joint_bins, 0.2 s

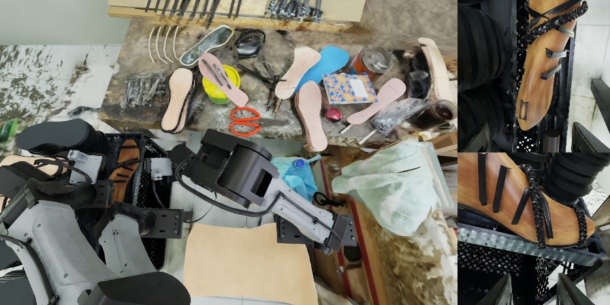R joints 64 144 59 64 -20 -27, 180 263 -36, 8 94 -34, 95 4 32, 33. L joints 59 41 23 -52 3 58, 88 370 60, 22 27 -94, 4 -96 -27, 60. Camera 51 -19 586, 28 4 -96, 3 -100 -4

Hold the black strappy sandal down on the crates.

130 135 137 127 130 128 86 128 128 128 128 128 128 157
